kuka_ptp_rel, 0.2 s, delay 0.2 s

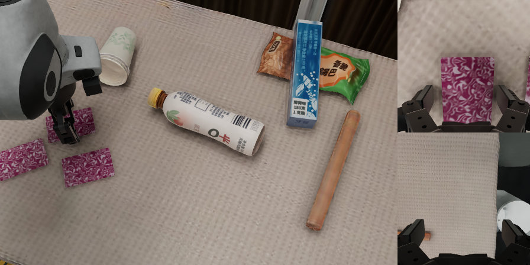R joints 1 -40 1 -155 0 113 45, 325 -245 290, -2 -1 -100, -100 -2 2, 85. L joints 11 19 6 -143 -6 162 28, 443 390 12, 0 0 -100, -78 -62 0, 70. Camera 151 7 751, 43 18 -88, 40 -92 0

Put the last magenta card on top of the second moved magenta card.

L: PTP_REL {A1 0.08, A2 -0.11, A3 -0.04, A4 0.04, A5 -0.03, A6 -0.28, A7 0.07}
L: GRIP(40.0)
